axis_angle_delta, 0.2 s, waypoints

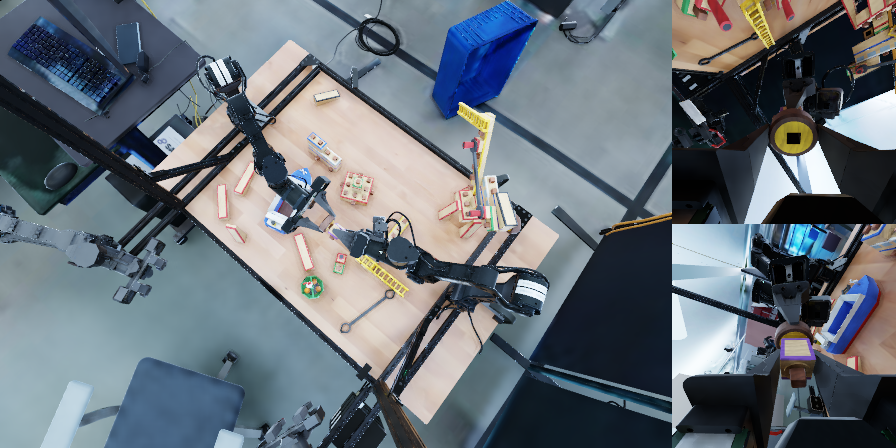R -116 -65 220, -25 97 -6, 36 3 -93, 31. L -118 -22 219, 0 -100 -3, 89 -1 45, 52. Camera -271 -193 1109, 18 16 -97, 65 -76 0

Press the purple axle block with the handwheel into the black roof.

right position: -0.1 -0.1 0.0; rotation: 0.47 -0.47 -0.75 0.4; gripper: 0.0
left position: 0.2 -0.1 -0.1; rotation: -0.10 -0.03 -0.99 0.4; gripper: 1.0
